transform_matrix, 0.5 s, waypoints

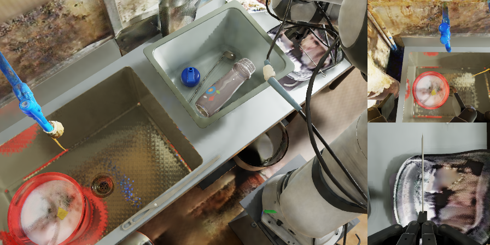R 330 -582 101, 0 -1 -100, -11 -99 1, 3. L 353 323 397, 50 1 -87, 1 -100 0, 89. Camera 83 25 947, 27 -21 -94, -60 -80 0
right matrix: 0.994 -0.111 -0.004 0.330 -0.111 -0.994 -0.007 -0.582 -0.003 0.007 -1.000 0.101; gripper: 0.003
left matrix: 0.865 0.009 0.501 0.353 0.006 -1.000 0.007 0.323 0.501 -0.003 -0.865 0.397; gripper: 0.089

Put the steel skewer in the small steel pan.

right matrix: 0.980 -0.199 0.006 0.338 -0.199 -0.980 0.006 -0.562 0.005 -0.007 -1.000 0.215; gripper: 0.000
